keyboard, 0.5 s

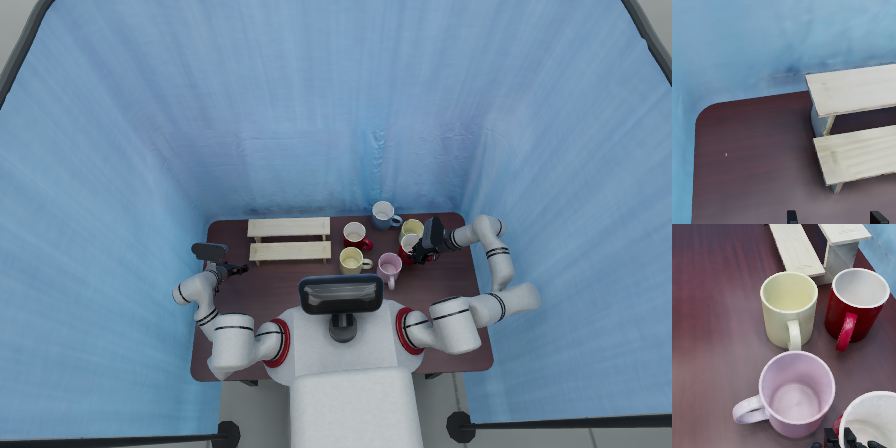R 243 1258 535, -55 83 10, 19 1 98, 7. L -354 1247 493, 9 84 54, 99 0 -16, 63. Camera 1387, -1 89 46, 100 1 0

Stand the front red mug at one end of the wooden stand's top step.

R> r11 s1 x7 L> d10 r4 w5 e3
